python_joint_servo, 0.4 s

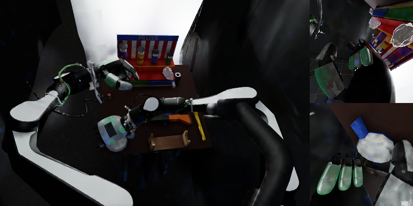R joints -21 -102 73 -120 27 14, 297 163 17, -41 -9 -91, 22 -98 0, 88, tips 40 130 71, 43 14 78, 21 76 6, 35 73 -11, 48 72 -25. L joints 36 -70 101 50 -58 -67, 448 84 190, -53 -80 28, 82 -57 -9, 34, tips 31 -100 73, 31 -40 76, 20 -73 13, 36 -71 1, 49 -73 -16. Camera -34 159 800, 52 -20 -83, -16 -98 13
right.servo_j([-0.363, -1.787, 1.266, -2.095, 0.466, 0.251])
right.gripper.move(0.088)
right.move_thumb(0.040, 0.130, 0.071)
right.move_index(0.043, 0.014, 0.078)
right.move_middle(0.021, 0.076, 0.006)
right.move_ring(0.035, 0.073, -0.011)
right.move_little(0.048, 0.072, -0.025)
left.servo_j([0.621, -1.221, 1.763, 0.876, -1.012, -1.171])
left.gripper.move(0.034)
left.move_thumb(0.031, -0.100, 0.073)
left.move_index(0.031, -0.040, 0.076)
left.move_middle(0.020, -0.073, 0.013)
left.move_ring(0.036, -0.071, 0.001)
left.move_little(0.049, -0.073, -0.016)

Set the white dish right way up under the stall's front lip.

right.servo_j([-0.367, -1.789, 1.270, -2.095, 0.462, 0.262])
right.gripper.move(0.050)
right.move_thumb(0.041, 0.128, 0.071)
right.move_index(0.044, 0.016, 0.078)
left.gripper.move(0.033)
